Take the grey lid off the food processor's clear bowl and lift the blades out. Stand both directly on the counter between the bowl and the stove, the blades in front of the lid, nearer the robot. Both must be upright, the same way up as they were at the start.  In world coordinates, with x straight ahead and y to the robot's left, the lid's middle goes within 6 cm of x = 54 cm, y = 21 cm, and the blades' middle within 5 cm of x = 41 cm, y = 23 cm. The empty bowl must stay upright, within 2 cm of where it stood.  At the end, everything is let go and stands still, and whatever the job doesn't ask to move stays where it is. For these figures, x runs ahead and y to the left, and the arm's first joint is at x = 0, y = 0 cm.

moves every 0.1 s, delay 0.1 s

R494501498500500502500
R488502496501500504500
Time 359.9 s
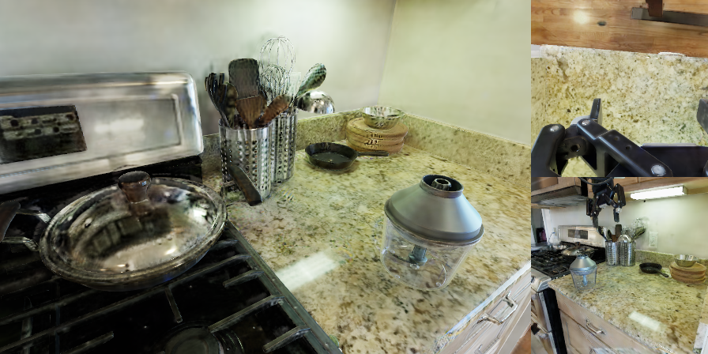C527 R619516361528596496421520442088e646432255

R471506490501500507500
R456509485502500509500
R437513477503500510500
R425516471503501510500
R419520468504501510500
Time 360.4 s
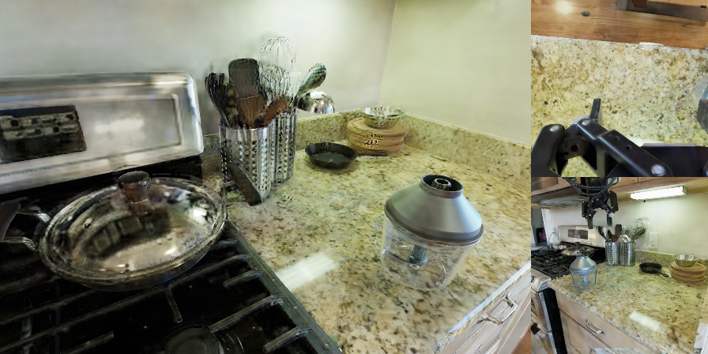C527 R606519357520598496421514441088e646432255

R418522467504501511500
R421528469503502511500
R423533470503502511500
R436539477502502509500
R446544482502502508500
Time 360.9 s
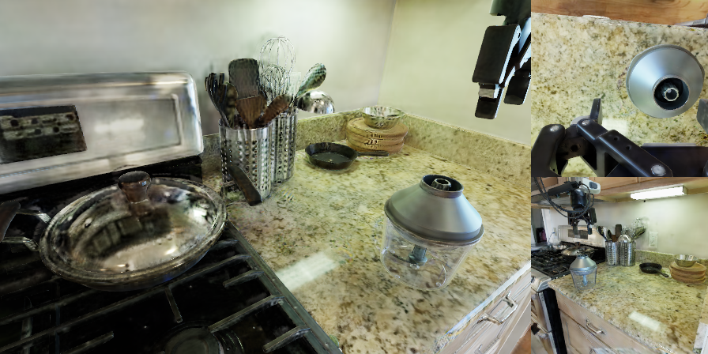C527 R576529344507600499420505440088e645432255

R466539489501502506500
R480532495500503505500
R490518498500503504500
R494508500500502503500
R496501500
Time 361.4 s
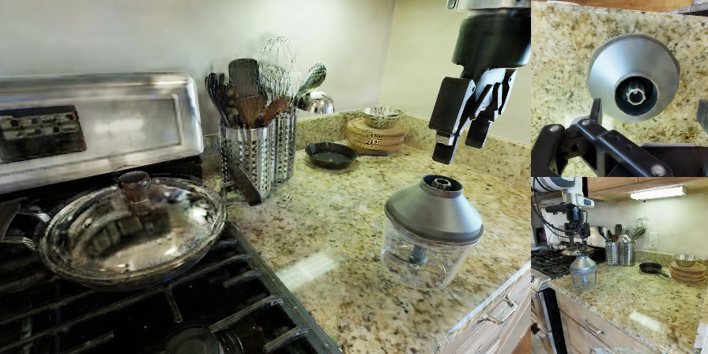C527 R565541340502600499419501441088e641431260

R496499500
R497499500
R497499500
R498499499
R499500499
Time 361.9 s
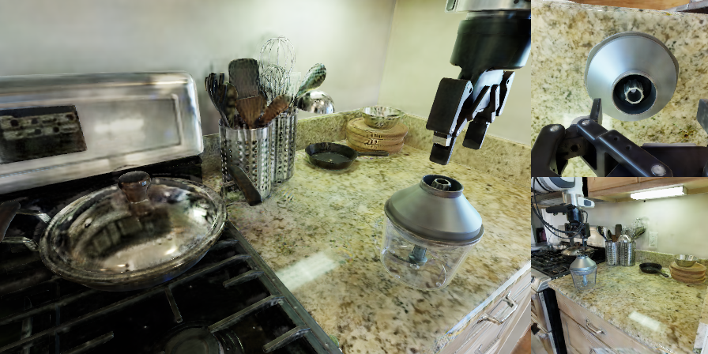C527 R565541340501600499419500441088e641431260

hold
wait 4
R502500502
R503502506
R505513509
R506524511
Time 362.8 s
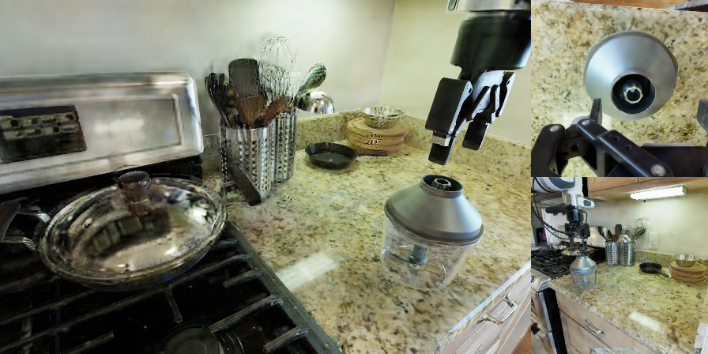C527 R565542340500600500419500442088e641431260

R506531510500500499493
R504534509500499499493
R503528508500499498491
R503521508
R503513508
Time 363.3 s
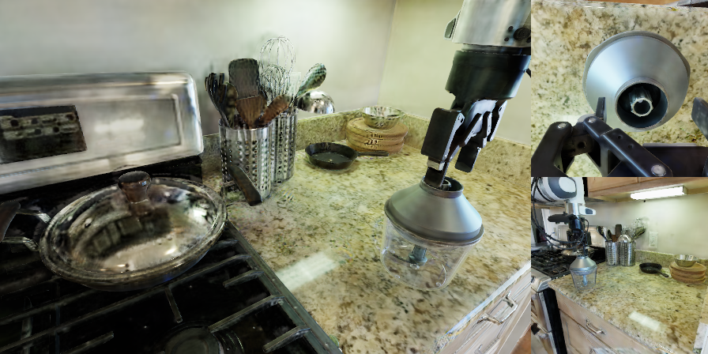C527 R565550341499600500418499443079e639431263

R503507508
R503504508
R503503507
R503503507
R503503507
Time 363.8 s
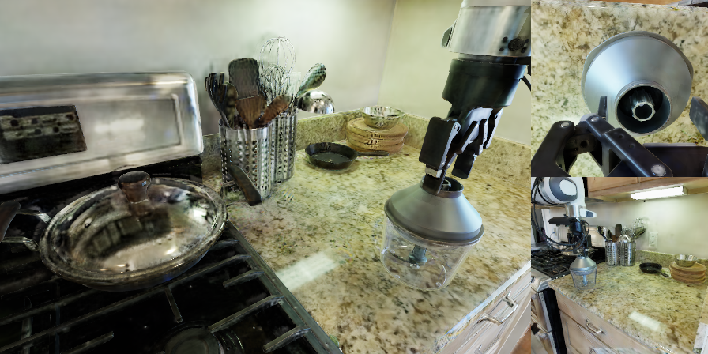C527 R565552342499600500418499443078e638431265

R502502506
R500501505
R499499503
R498498502
R498498501
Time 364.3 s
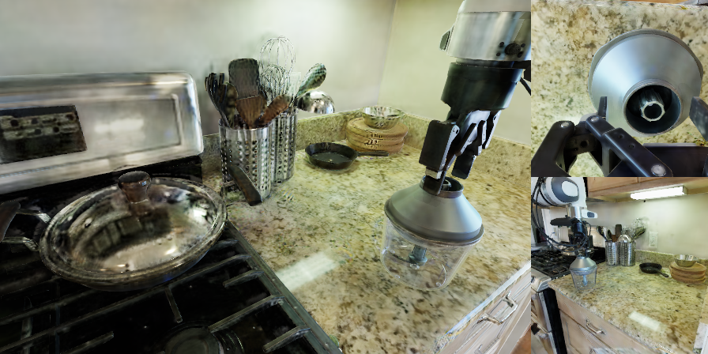C527 R566553343500600501418501442078e637431266

hold
hold
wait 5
R501500498
hold
hold
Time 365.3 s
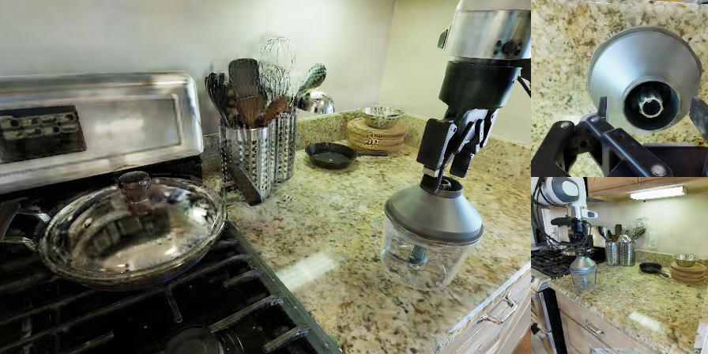C527 R566553344500600501418501442078e637431266

R500500499499500500460
R500500499500500501460
R500500500500500501460
R500500500500500501460
R500500500500500501460
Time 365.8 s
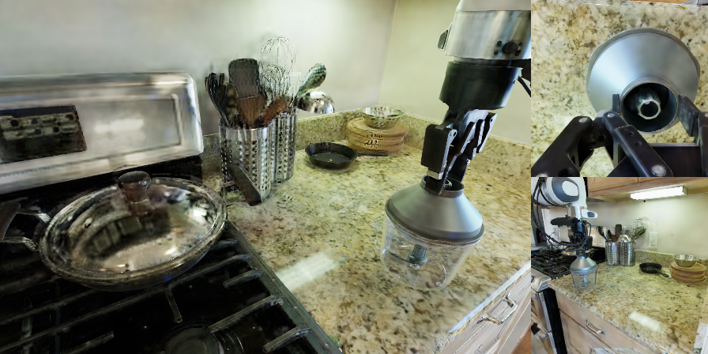C527 R566553343501600500418501442056e637431266

R500500500500500501460
R500495500500500501460
R500489500
R500476500
R500464500
R499460500
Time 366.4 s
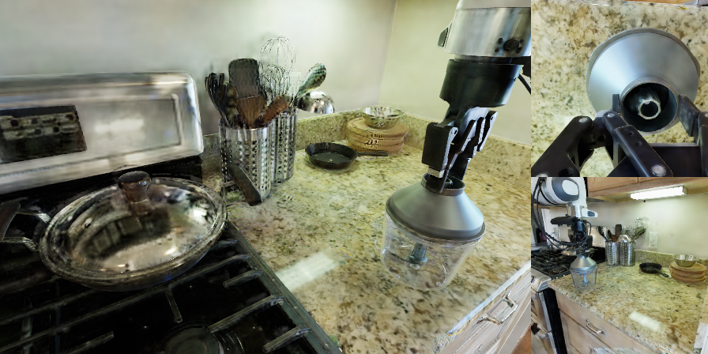C527 R566551343501600500419501442056e638431265

R499462499
R500474498
R500484498
R500492498
R499495498
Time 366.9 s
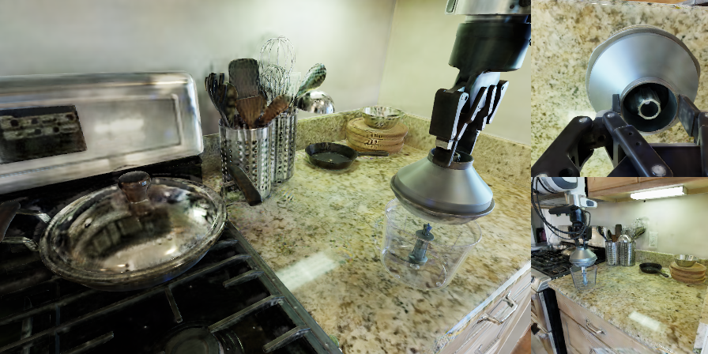C527 R566542344501600501419501442056e641431261

R499495498
R499495498
R499495499
R499496499
R499497499
R499498499
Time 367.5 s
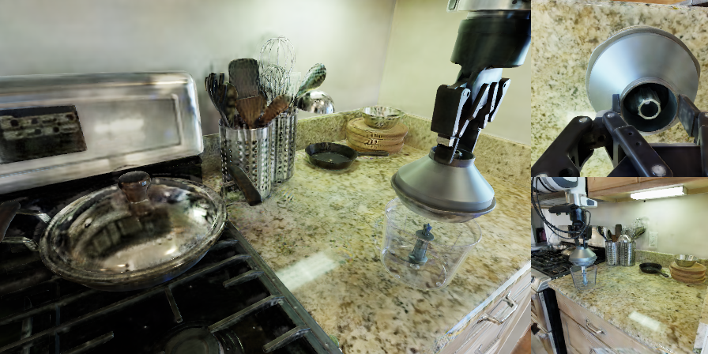C527 R566541344500600500418500442056e641431261

hold
hold
hold
R499501499
hold
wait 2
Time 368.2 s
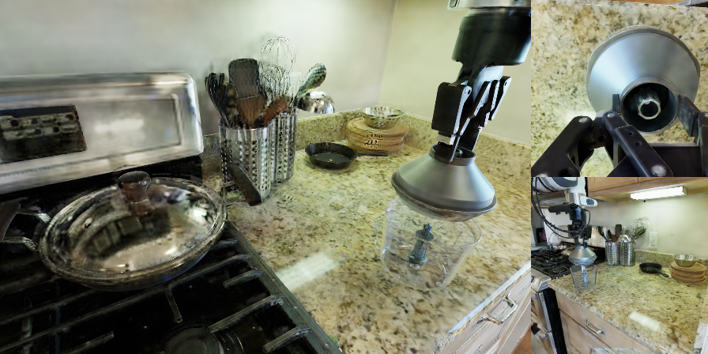C527 R566540343500600500419500442056e641431260

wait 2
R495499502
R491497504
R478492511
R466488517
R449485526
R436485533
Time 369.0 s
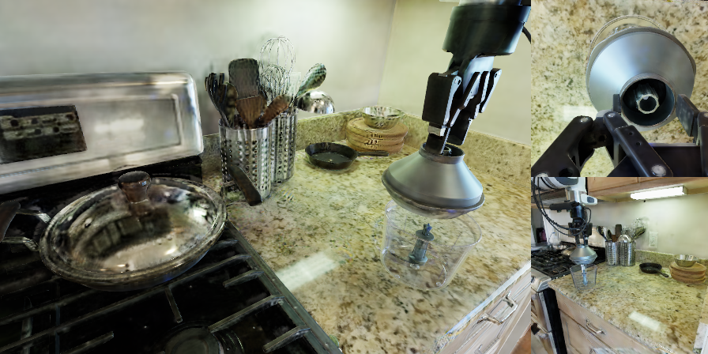C527 R561537345498600501419499441052e639431263

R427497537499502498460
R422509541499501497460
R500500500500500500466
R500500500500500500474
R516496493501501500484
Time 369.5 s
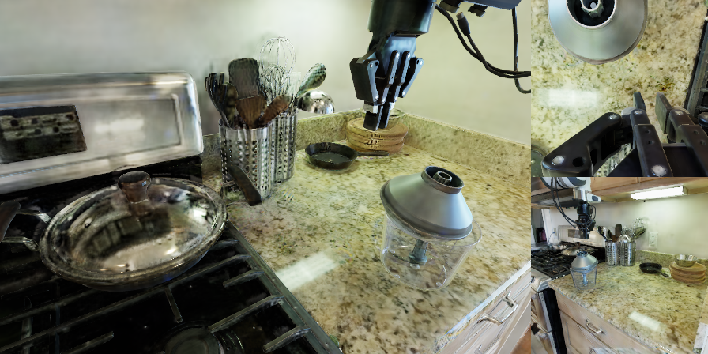C527 R541533353497600500419497441012e629432276

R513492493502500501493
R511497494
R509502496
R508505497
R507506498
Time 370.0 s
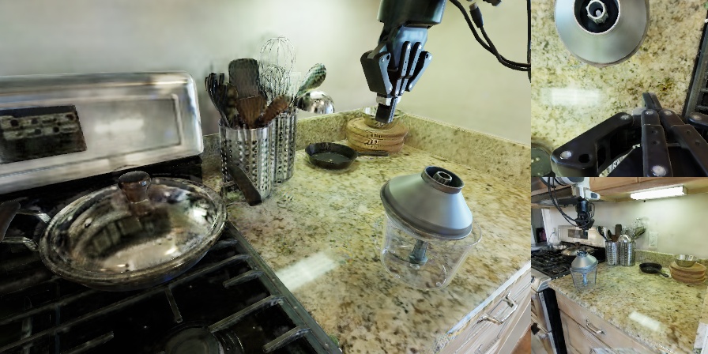C527 R543530352496600501419498441000e631431273

R505505499
R503503500
hold
R498500501
R497499501
